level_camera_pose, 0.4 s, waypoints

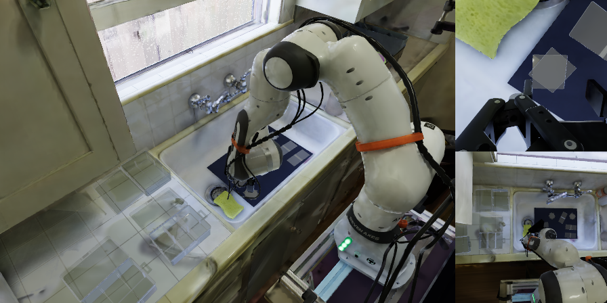R 99 977 737, 2 100 3, 15 -3 99, 61. Camera 868, 0 73 69, 100 0 0
R525744434502600503515497599061

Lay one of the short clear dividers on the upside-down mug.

R524746434501600502517498598061
